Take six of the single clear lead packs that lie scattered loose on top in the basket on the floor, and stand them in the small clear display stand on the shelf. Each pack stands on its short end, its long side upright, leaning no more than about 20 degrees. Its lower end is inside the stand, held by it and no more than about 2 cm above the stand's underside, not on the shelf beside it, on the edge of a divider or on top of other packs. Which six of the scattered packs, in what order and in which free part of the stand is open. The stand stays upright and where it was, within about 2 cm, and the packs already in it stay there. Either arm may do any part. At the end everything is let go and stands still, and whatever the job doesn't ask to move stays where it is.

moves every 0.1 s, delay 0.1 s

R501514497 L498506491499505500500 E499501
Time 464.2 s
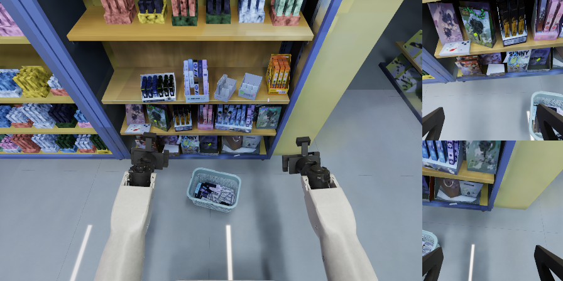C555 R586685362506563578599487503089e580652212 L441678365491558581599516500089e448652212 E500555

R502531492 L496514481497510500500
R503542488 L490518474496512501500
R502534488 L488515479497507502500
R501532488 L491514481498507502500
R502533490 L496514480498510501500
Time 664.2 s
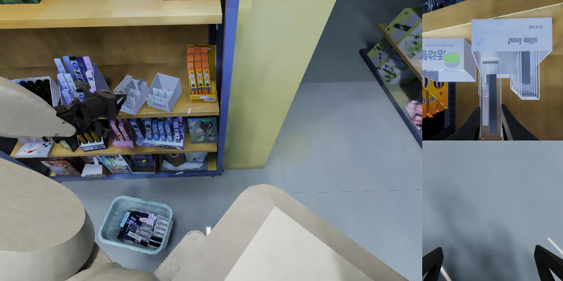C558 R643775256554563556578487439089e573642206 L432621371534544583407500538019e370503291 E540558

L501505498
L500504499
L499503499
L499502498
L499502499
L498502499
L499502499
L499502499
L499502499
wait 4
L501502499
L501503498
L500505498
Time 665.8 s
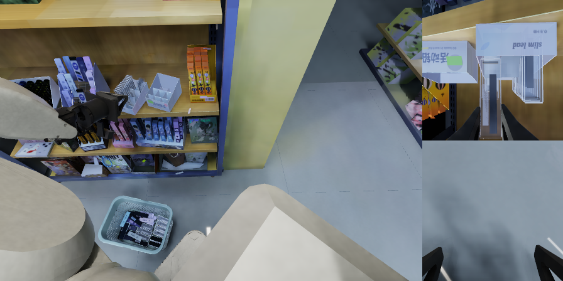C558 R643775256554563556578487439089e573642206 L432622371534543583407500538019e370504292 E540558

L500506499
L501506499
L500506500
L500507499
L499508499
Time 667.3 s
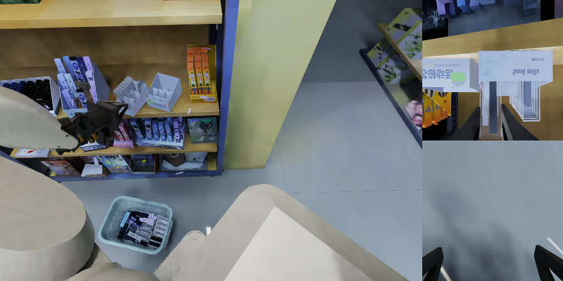C558 R643775256554563556578487439089e573642206 L431628368534543583408500538019e370508295 E540558

L500504500
L500502500
L499502500
L499502500
L499502501
L500502501
hold
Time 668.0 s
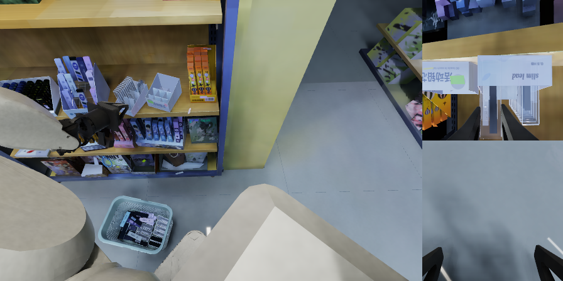C558 R643775256554563556578487439089e573642206 L431629368534543583407500538019e370508295 E540558

hold
L500501500500500501514
L500501500500500501512
L500501500500500500509
hold
hold
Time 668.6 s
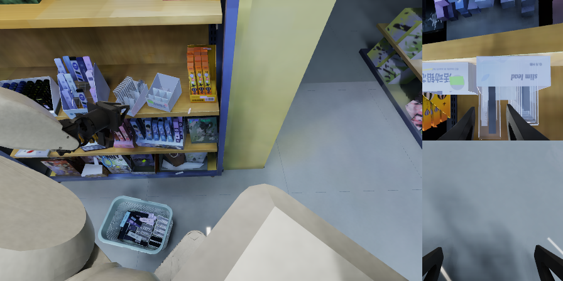C558 R643775256554563556578487439089e573642206 L431629368534544583407500538030e370508295 E540558

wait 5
L499497497
L498493494
L495485484
L489477476
L487482477
L489490485500501501500
L493496490
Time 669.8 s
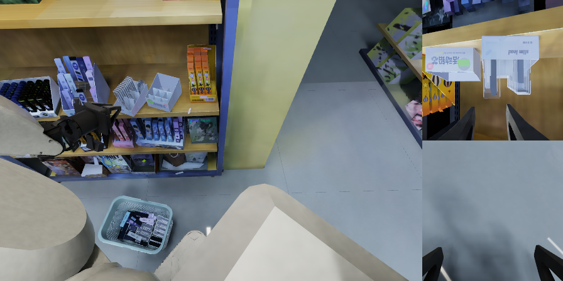C558 R643775256554563556578487439089e573642206 L428621360534544583408500538030e371499288 E540558

L496498491
L497499492500501500500
L496498493e498498490
L495499493500501500500e498498489
L497497495
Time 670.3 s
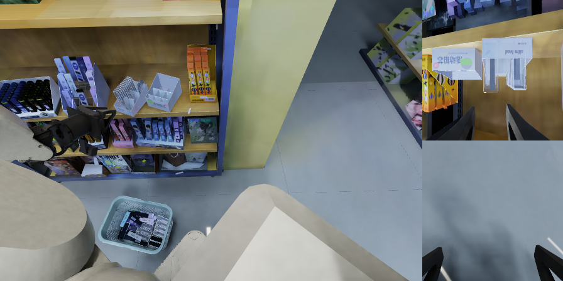C558 R643775256554563556578487439089e573642206 L426620355536544582408500540030e371496286 E540558

L499497497500501500500
L500499498
hold
hold
hold
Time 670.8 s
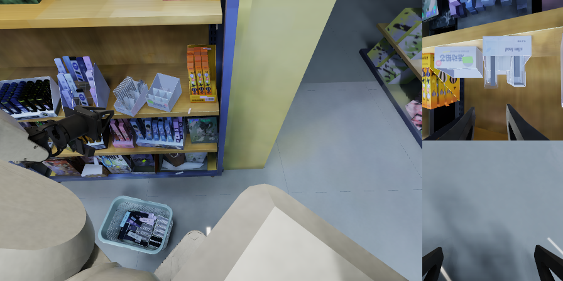C558 R643775256554563556578487439089e573642206 L425619354537544582409500541030e371495284 E540558

hold
hold
hold
hold
hold
